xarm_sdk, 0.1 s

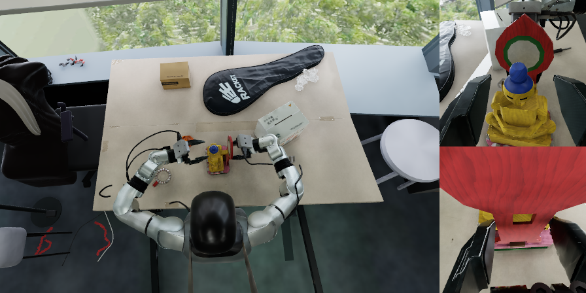R 307 -74 105, -4 87 -48, 100 4 -2, 48. L 292 31 195, 21 -96 -17, -98 -20 -5, 54. Camera 3 -15 1039, 33 -2 -94, -6 -100 0
right.set_servo_cartesian([306.6, -74.3, 104.9, -178.0, -61.1, 90.3])
right.set_gripper_position(495)
left.set_servo_cartesian([292.2, 30.8, 194.6, -163.1, -79.6, -94.9])
left.set_gripper_position(564)

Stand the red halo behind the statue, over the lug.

right.set_servo_cartesian([305.9, -68.2, 106.0, -178.0, -59.6, 90.8])
right.set_gripper_position(50)
left.set_servo_cartesian([292.2, 30.8, 194.6, -162.9, -79.6, -95.0])
left.set_gripper_position(558)
